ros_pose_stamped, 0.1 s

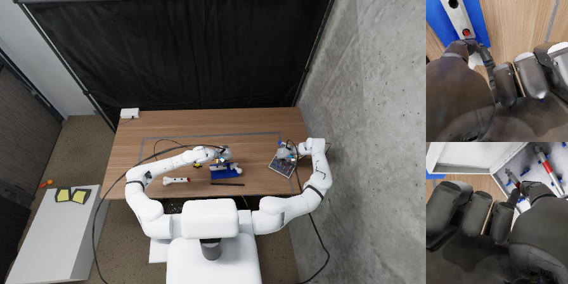R 494 -482 68, 20 -31 -93, -58 -80 14, 4, tips -55 -157 226, -54 -168 228, -30 -144 134, -9 -147 131, 10 -154 123. L 467 -90 128, 19 16 -97, 63 -78 0, 5, tips -55 160 219, -55 174 221, -30 153 127, -9 155 123, 10 161 115. Camera -190 -2 1392, 54 -2 -84, -5 -100 -1
right_pose: {position: {x: 0.4935, y: -0.4822, z: 0.0676}, orientation: {x: 0.938, y: -0.290, z: 0.143, w: 0.121}}
right_gripper: {position: 0.0037}
right_thumb: {thumb_x: -0.0547, thumb_y: -0.1573, thumb_z: 0.2264}
right_index: {index_x: -0.0537, index_y: -0.1677, index_z: 0.2278}
right_middle: {middle_x: -0.0298, middle_y: -0.1442, middle_z: 0.1340}
right_ring: {ring_x: -0.0092, ring_y: -0.1471, ring_z: 0.1307}
right_little: {little_x: 0.0099, little_y: -0.1536, little_z: 0.1225}
left_pose: {position: {x: 0.4673, y: -0.0901, z: 0.1278}, orientation: {x: -0.935, y: -0.330, z: -0.119, w: 0.043}}
left_gripper: {position: 0.0051}
left_thumb: {thumb_x: -0.0550, thumb_y: 0.1601, thumb_z: 0.2186}
left_index: {index_x: -0.0553, index_y: 0.1743, index_z: 0.2206}
left_middle: {middle_x: -0.0299, middle_y: 0.1532, middle_z: 0.1273}
left_ring: {ring_x: -0.0090, ring_y: 0.1546, ring_z: 0.1234}
left_little: {little_x: 0.0103, little_y: 0.1606, little_z: 0.1152}

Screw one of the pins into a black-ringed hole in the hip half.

right_gripper: {position: 0.0013}
right_thumb: {thumb_x: -0.0550, thumb_y: -0.1568, thumb_z: 0.2266}
left_pose: {position: {x: 0.4665, y: -0.0899, z: 0.1273}, orientation: {x: -0.955, y: -0.269, z: -0.121, w: 0.035}}
left_gripper: {position: 0.0000}
